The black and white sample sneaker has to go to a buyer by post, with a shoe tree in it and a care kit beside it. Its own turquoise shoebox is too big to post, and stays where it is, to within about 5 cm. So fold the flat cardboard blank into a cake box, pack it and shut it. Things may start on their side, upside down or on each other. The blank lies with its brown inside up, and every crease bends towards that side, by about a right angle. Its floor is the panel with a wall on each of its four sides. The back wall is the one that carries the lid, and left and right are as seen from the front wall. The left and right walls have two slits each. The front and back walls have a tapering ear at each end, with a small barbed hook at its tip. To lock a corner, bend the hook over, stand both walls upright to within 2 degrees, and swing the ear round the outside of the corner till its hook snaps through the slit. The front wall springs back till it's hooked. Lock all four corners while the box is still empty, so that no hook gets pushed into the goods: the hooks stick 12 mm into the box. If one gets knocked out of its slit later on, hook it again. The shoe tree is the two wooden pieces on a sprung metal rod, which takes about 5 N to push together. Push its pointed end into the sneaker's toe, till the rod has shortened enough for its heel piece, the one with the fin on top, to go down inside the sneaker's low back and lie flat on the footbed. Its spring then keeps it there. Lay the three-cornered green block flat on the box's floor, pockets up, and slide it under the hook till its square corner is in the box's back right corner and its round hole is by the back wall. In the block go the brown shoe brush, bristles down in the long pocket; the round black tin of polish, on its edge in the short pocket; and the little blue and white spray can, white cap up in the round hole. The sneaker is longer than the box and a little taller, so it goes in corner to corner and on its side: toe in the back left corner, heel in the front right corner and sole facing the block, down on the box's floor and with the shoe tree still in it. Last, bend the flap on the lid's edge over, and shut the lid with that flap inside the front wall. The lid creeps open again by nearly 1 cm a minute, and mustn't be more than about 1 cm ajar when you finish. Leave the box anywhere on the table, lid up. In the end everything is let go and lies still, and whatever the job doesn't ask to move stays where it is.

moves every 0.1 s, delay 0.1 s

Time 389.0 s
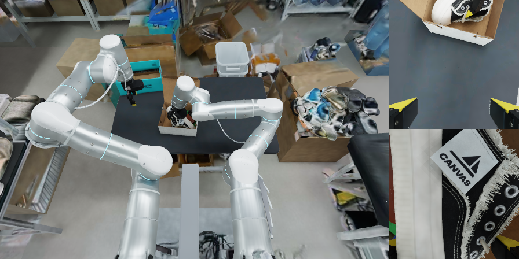C558 R455797471475595518429494430085e598722418 L397748468500600500512500401085e372641348

hold
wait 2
R501494499
R503488498
R502482498
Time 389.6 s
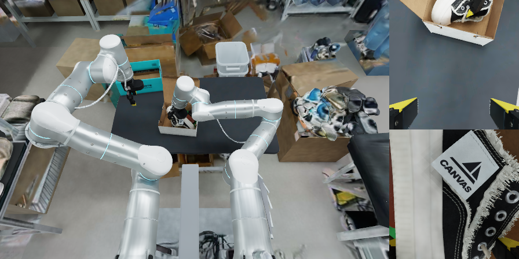C558 R456797471476596517429494430085e598722418 L397748468500600500512500401085e372641348

R501482499
R501483499
R501483500
R501482500
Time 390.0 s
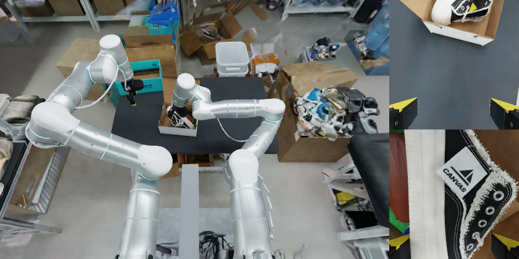C558 R457792470476596517429494430085e600721417 L397748468500600500512500401085e372641348

R502481500
R501484500
R500484501
R500483500
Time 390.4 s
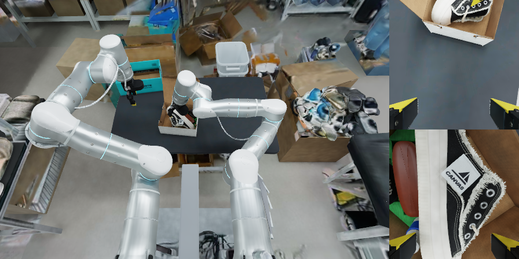C558 R458787469475595517429494430085e600721417 L397748468500600500512500401085e372641348

R499481501
R498480502
R498480501
R498480502
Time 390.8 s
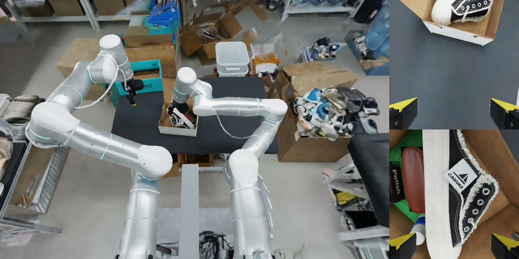C558 R459781469476596517429494430085e600721417 L397748468500600500512500401085e372641348

R498480502
R498483502
R498483504501499500465
R499483505500499500465
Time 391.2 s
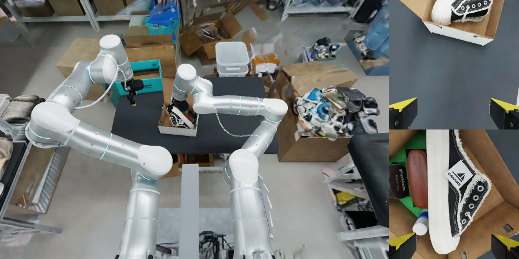C558 R459775469476596517429495430078e600720417 L397748468500600500512500401085e372641348

R498481506500499500478
R499480507
R499480507501499500500
R499480507
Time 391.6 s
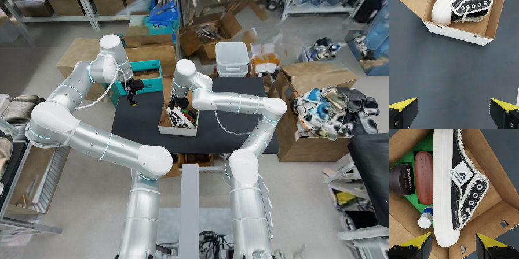C558 R459770470477596516430495428050e598720418 L397748468500600500512500401085e372641348

R499480506501499501500
R499483505
R499484506500499500500
R499484506
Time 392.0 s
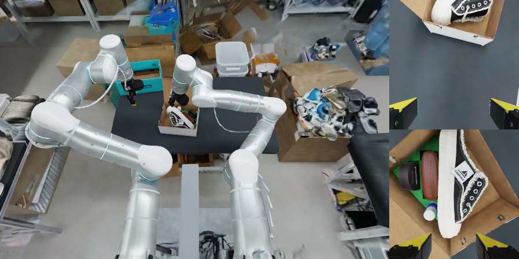C558 R460764471477596516432496427050e597720419 L397748468500600500512500401085e372641348

R498481508501499500500
R499480507
R499481506500499500500
R500481507
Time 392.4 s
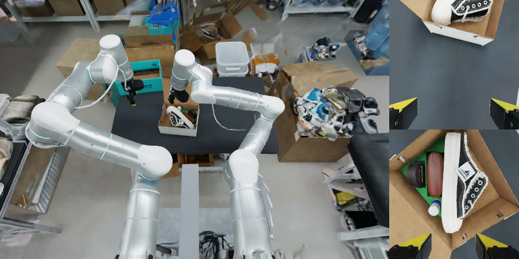C558 R460759472478596515433497426050e594719421 L397748468500600500512500401085e372641348

R499481508501499501500
R499484506
R500484505500499500500
R500483506
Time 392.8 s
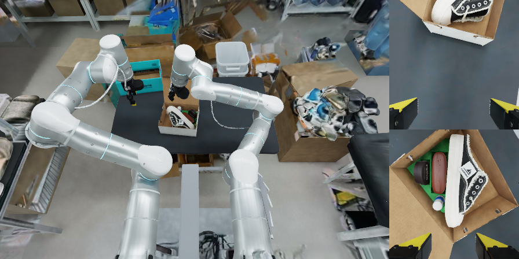C558 R461754474479597515435497424050e592719422 L397748468500600500512500401085e372641348

R498481508500499500500
R499482508
R499482508500499500500
R500482507500498500500
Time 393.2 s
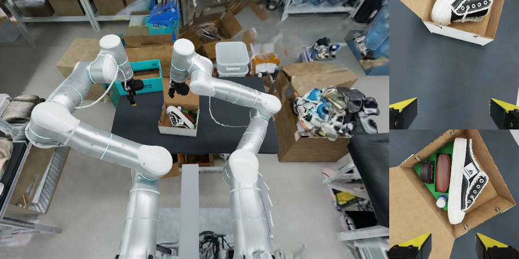C558 R461748476480597514436498423050e589718424 L397748468500600500512500401085e372641348

R500481507e494494504
R500484506
R501485508501499500500
R501485508500498499500
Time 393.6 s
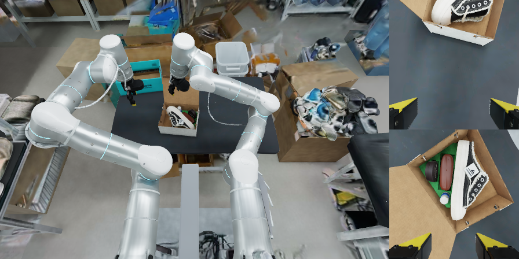C558 R462743478480597514438498422050e586717425 L397748468500600500512500401085e372641348

R500485509500498499500
R500484510500498500500
R501484510500498500500
R501483511500498500500
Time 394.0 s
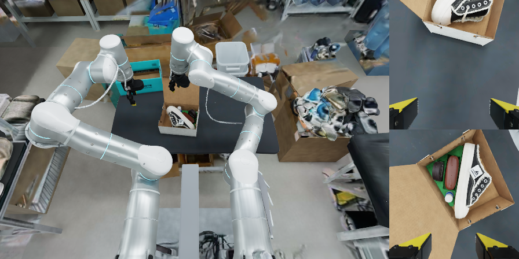C558 R463738480482598513441500419050e582716427 L397748468500600500512500401085e372641348

R500484510500498500500
R500487508
R501490510500498499500
R503491513500496498500
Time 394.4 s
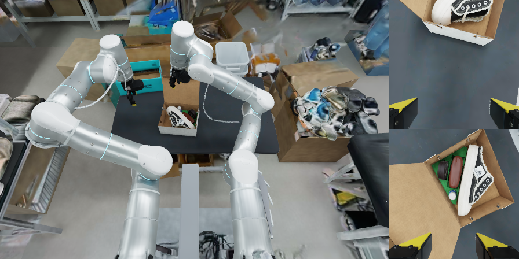C558 R464733483483598512443500417050e578715429 L397748468500600500512500401085e372641348

R502490514499495498500
R502490515499495498500
R501490515499496499500
R502490514499496499500
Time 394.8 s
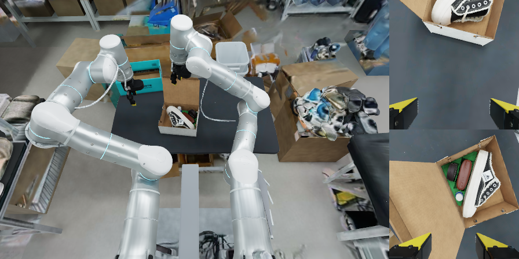C558 R465731488486598510451502413050e573714430 L397748468500600500512500401085e372641348

R501493510
R500496510499498499500
R503498513499495498500
R503498515499495498500
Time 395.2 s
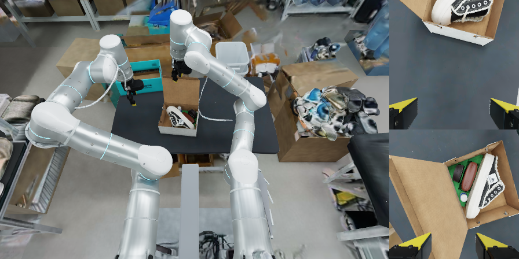C558 R467729492488599509456503410050e568714432 L397748468500600500512500401085e372641348

R504498516499496498500
R503499516499495498500
R502499514499496499500
R503500514498496499500
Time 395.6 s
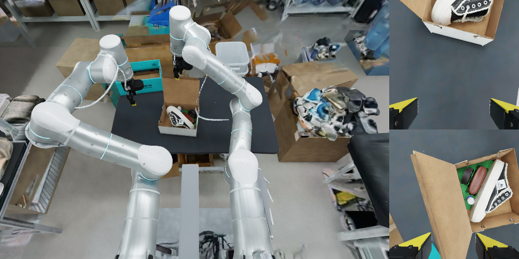C558 R468729498491599507464503407050e563713433 L397748468500600500512500401085e372641348

R504500515498496498500
R503500515498496498500
R501500514498496499500
R502500513499496499500
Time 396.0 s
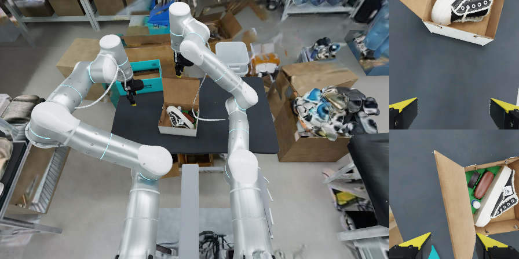C558 R471729503494600505471503404050e557713434 L397748468500600500512500401085e372641348

R503500512499496499500
R501499510
R500500509498498499500
R501500508498497499500
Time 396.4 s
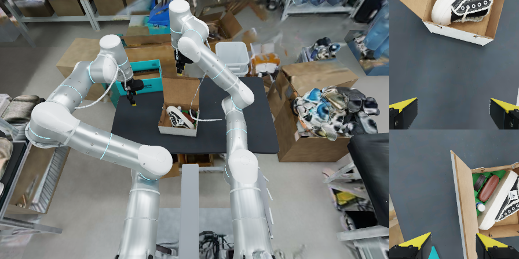C558 R472729508496600504476503403050e553713434 L397748468500600500512500401085e372641348

R499500507499498500500
R501500508499498500500
R502500507
R500501506499499500500
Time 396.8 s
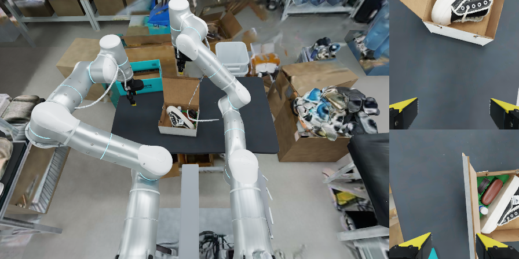C558 R473729511497600502480502402050e548713435 L397748468500600500512500401085e372641348

R501500506499498499500
R500500505
R498500504499499500500
R500500504
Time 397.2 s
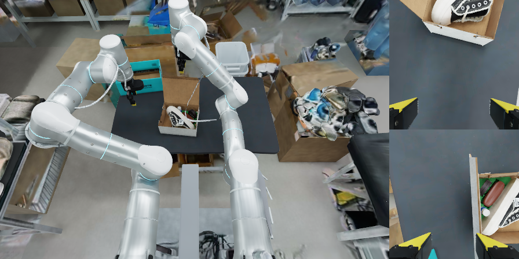C558 R474729513499600501482501402050e544712435 L397748468500600500512500401085e372641348

R500500504499499501500
R501501503
R501501504500499500500
R501500504
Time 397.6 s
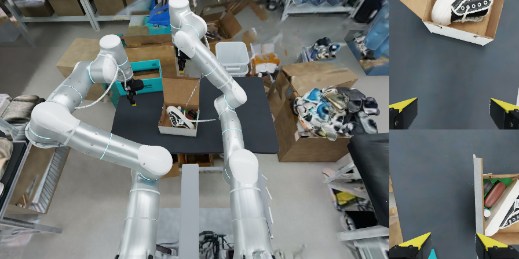C558 R474729514499600501484501401050e543712435 L397748468500600500512500401085e372641348

R500500504499499500500
R500500503
R499501503499500500500
R500501503500499499500
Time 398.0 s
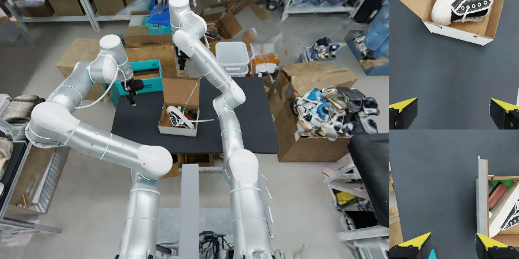C558 R474729515499600500486500401050e541712435 L397748468500600500512500401085e372641348

R500500503
R500500503
R500501503499499500500
R500501502
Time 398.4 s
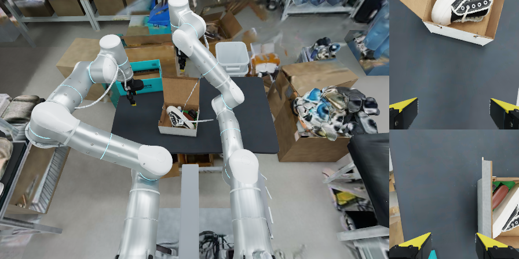C558 R475729516500600500487500401050e539712435 L397748468500600500512500401085e372641348

hold
hold
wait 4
R501505502
R501511504
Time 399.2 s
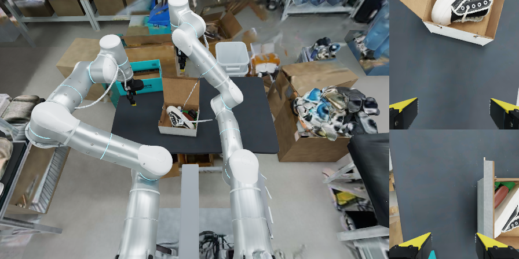C558 R474730517500600500488500401050e539712435 L397748468500600500512500401085e372641348

R504515505
R505515505
R505510503
R504510501
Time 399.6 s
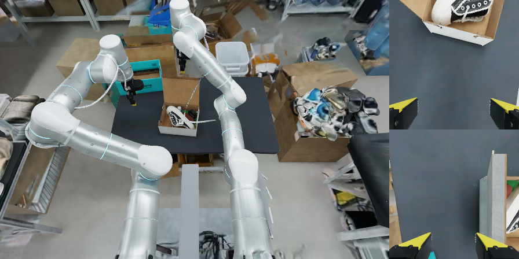C558 R474734518499600499488499401050e542712435 L397748468500600500512500401085e372641348

R501513500
R502516500
R504516500
R504510500
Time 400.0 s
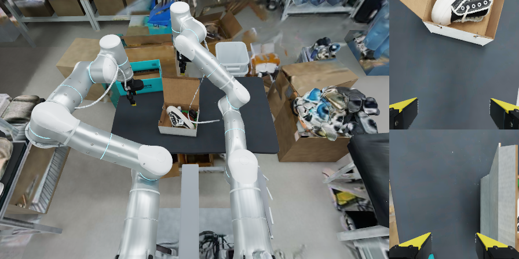C558 R474740518499600499488499401050e548712435 L397748468500600500512500401085e372641348

R503507495
R499507489
R501506491
R502501491
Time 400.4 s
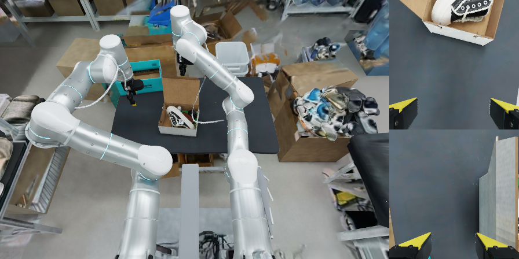C558 R474743516499600499487499401050e553712434 L397748468500600500512500401085e372641348

R499498487
R498497485
R498498484
R498499484
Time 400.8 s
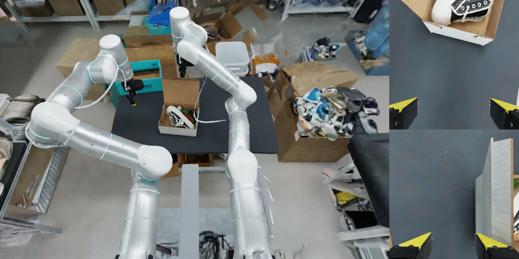C558 R474742512499600499487499401050e557712434 L397748468500600500512500401085e372641348

R499500484
R499500484
R499500485
R499500485
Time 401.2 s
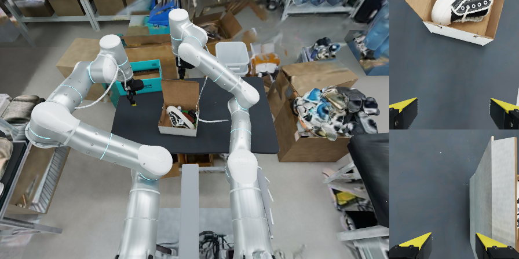C558 R473741505499600499487499401050e560712434 L397748468500600500512500401085e372641348

R499501485
R499502484
R499502484
R499502484
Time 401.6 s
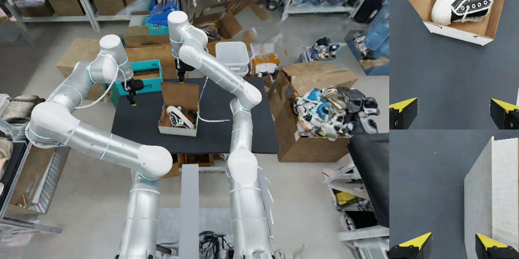C558 R473741500500600499487499401050e564712433 L397748468500600500512500401085e372641348

R498502484
R498503484
R498504484
R499504484
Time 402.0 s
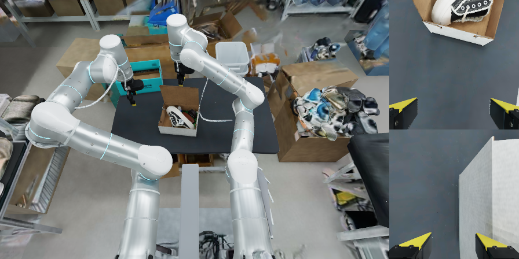C558 R472742494500600499487499401050e567712432 L397748468500600500512500401085e372641348

R499504484
R499505483
R498505484
R498506484
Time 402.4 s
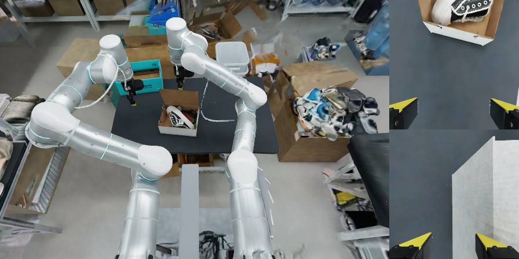C558 R472743488500600500487500401050e570712432 L397748468500600500512500401085e372641348

R498507484
R499507484
R499508484
R499508484
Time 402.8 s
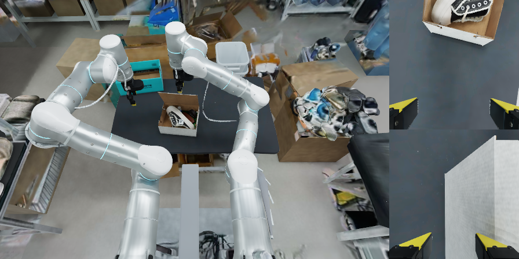C558 R471745483500600500487500401050e573712431 L397748468500600500512500401085e372641348

R499506488
R499507488
R499509487
R499510485
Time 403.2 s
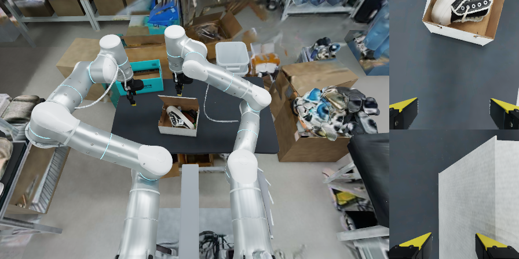C558 R470747479500600500487500401049e576712430 L397748468500600500512500401085e372641348

R499510485
R499502486
R499495487
R498489488
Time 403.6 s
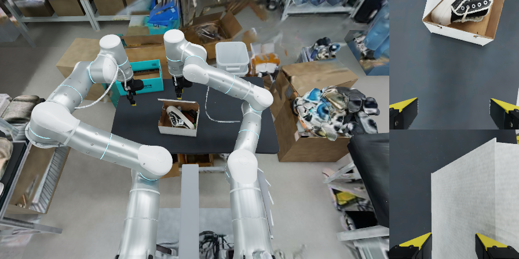C558 R470748474500600500487500401049e577712429 L397748468500600500512500401085e372641348

R497487489
R497488490
R496491488
R496494485
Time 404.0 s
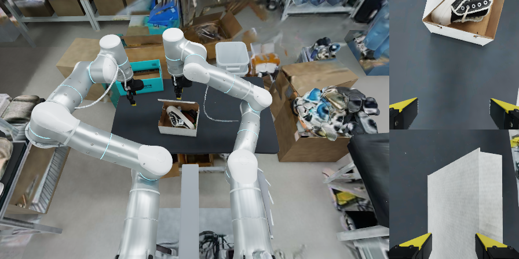C558 R470745471501600500487500401049e576712430 L397748468500600500512500401085e372641348

R497496484
R498497488
R499503492
R499508495
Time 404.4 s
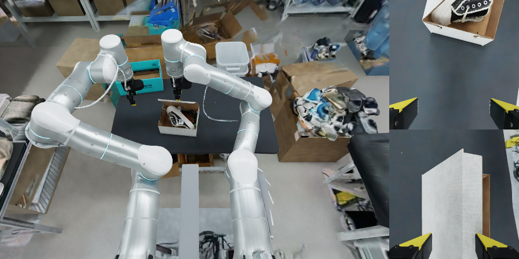C558 R469743466500600500487500401049e576712430 L397748468500600500512500401085e372641348

R501510496
R502511497
R501511497
R501510498
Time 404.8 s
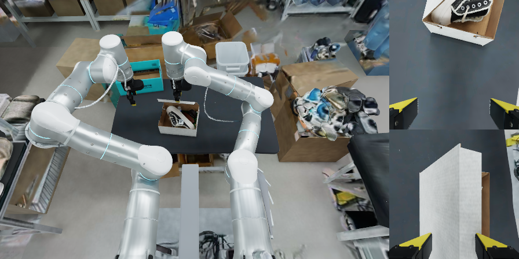C558 R468745465499600500488500401049e578712429 L397748468500600500512500401085e372641348

R502509499
R502509500
R502508500
R502507501
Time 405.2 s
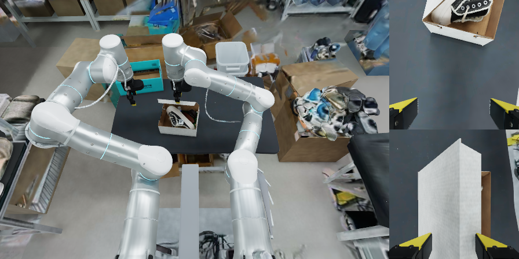C558 R468748465499600500488500401049e579712429 L397748468500600500512500401085e372641348

R502507502
R502507502
R502506503
R502505503
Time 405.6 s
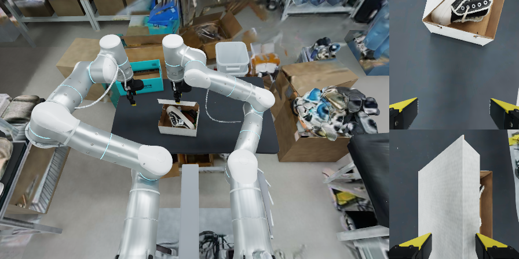C558 R468749466499600500488500401050e580712428 L397748468500600500512500401085e372641348

R502504500
R502504499
R502503497
R501503496
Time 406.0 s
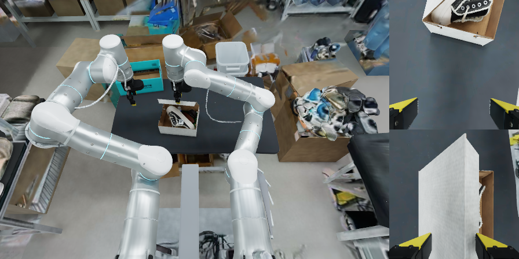C558 R468750466499600500488500401050e580712428 L397748468500600500512500401085e372641348

R501503495
R501503495
R501503495
R501502496
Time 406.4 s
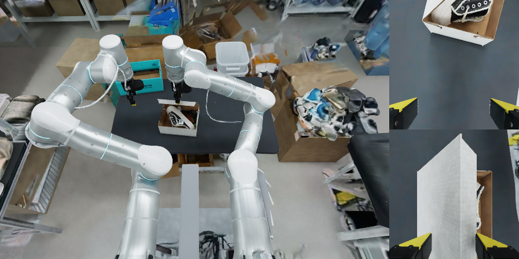C558 R468750465500600500488500401050e580712428 L397748468500600500512500401085e372641348

R500502495
R500502496
R501502497
R501502498
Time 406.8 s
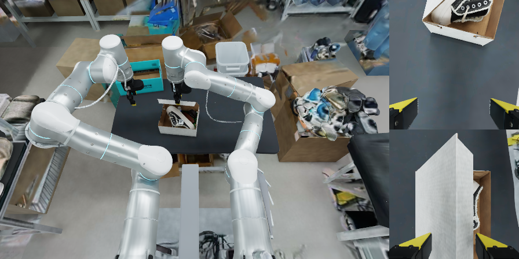C558 R468750464500600500488500401050e580712428 L397748468500600500512500401085e372641348

R501502498
R501502498
R501502498
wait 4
R499501494
R498501488
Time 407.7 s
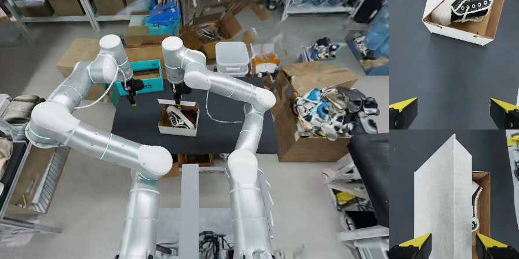C558 R468751463500600500487500401050e581712428 L397748468500600500512500401085e372641348

R498504486
R498507487
R499510488
R499511487
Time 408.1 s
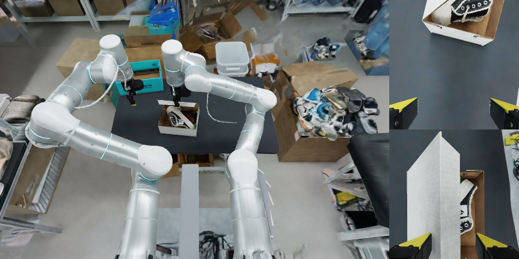C558 R468752459500600500487500401050e582712428 L397748468500600500512500401085e372641348

R500507491
R500508492
R499510491
R499513488
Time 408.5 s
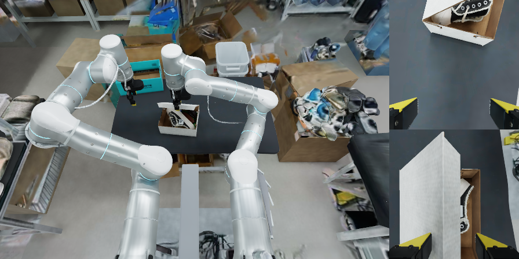C558 R467755455500600500487500401050e584712427 L397748468500600500512500401085e372641348

R500514488
R500513488
R500512489
R500513490
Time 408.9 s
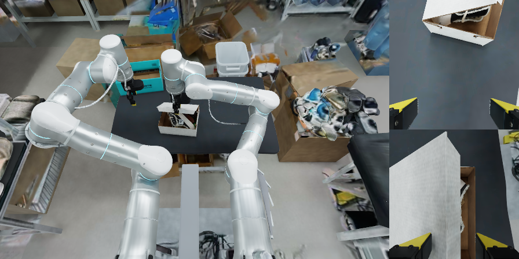C558 R467759451499600500487500401050e586712426 L397748468500600500512500401085e372641348

R500514491
R500515491
R501515491
R501515491
